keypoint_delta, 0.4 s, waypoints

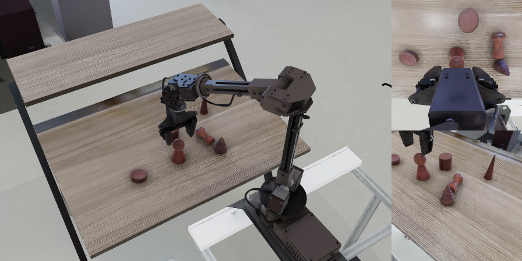R -31 768 693, 1 100 -1, 87 0 50, 50. Camera 865, 1 74 68, 100 -2 0

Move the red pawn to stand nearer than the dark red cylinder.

R499533501497500497504500502
